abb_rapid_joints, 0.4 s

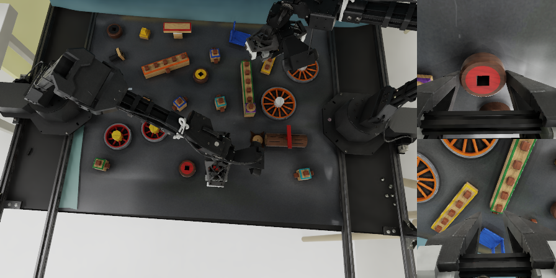R joints -23 -4 20 0 73 -139, 130 -160 161, 0 0 -100, -43 90 0, 24. L joints -18 43 -23 0 71 -18, -161 -32 24, 1 2 -100, -100 1 -1, 51. Camera -307 -14 811, 27 1 -96, 7 -100 1
T_ROB_R: MoveAbsJ [-23.1,-3.6,20.1,-0.1,73.0,-138.5], vmax, fine, tool0;
T_ROB_R: g_MoveTo 24.0;
T_ROB_L: MoveAbsJ [-18.3,42.7,-22.6,0.4,71.3,-17.8], vmax, fine, tool0;
T_ROB_L: g_MoveTo 50.6;

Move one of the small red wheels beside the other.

T_ROB_R: g_MoveTo 24.2;
T_ROB_L: MoveAbsJ [-18.4,42.2,-23.4,0.4,71.2,-17.8], vmax, fine, tool0;
T_ROB_L: g_MoveTo 8.2;
